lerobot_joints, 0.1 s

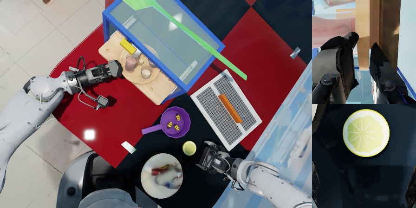R joints -67 23 13 -121 -52 -17 -11, 173 -366 76, 24 48 -85, 89 -46 0, 92. L joints 47 -71 -36 -56 139 22 43, 498 -26 144, 32 -95 0, 0 0 -100, 11. Camera 297 3 846, 10 -22 -97, -2 -97 22
{"right_j1.pos": -66.8, "right_j2.pos": 23.4, "right_j3.pos": 12.9, "right_j4.pos": -120.9, "right_j5.pos": -52.0, "right_j6.pos": -17.3, "right_j7.pos": -10.7, "right_grip.pos": 76, "left_j1.pos": 47.4, "left_j2.pos": -71.1, "left_j3.pos": -35.9, "left_j4.pos": -56.1, "left_j5.pos": 139.1, "left_j6.pos": 22.4, "left_j7.pos": 42.7, "left_grip.pos": 9}

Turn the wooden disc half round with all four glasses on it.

{"right_j1.pos": -66.8, "right_j2.pos": 23.4, "right_j3.pos": 12.9, "right_j4.pos": -120.9, "right_j5.pos": -52.0, "right_j6.pos": -17.3, "right_j7.pos": -10.7, "right_grip.pos": 76, "left_j1.pos": 53.5, "left_j2.pos": -67.5, "left_j3.pos": -35.8, "left_j4.pos": -67.7, "left_j5.pos": 142.6, "left_j6.pos": 20.2, "left_j7.pos": 29.5, "left_grip.pos": 0}
